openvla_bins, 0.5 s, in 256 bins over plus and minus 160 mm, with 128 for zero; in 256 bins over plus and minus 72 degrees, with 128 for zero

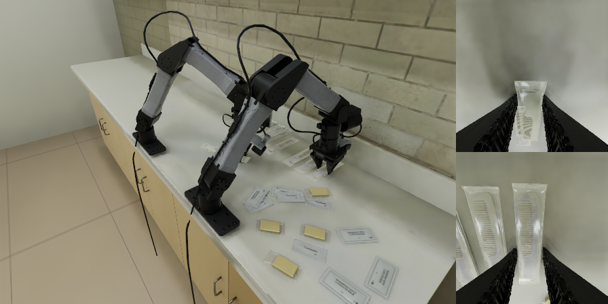R 341 57 899, 12 78 62, 60 44 -67, 42. L 48 18 959, 0 83 56, -48 49 -73, 40. Camera 562, 0 -83 -56

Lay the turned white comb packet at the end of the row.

114 74 110 143 135 149 113 128 126 127 128 128 128 58
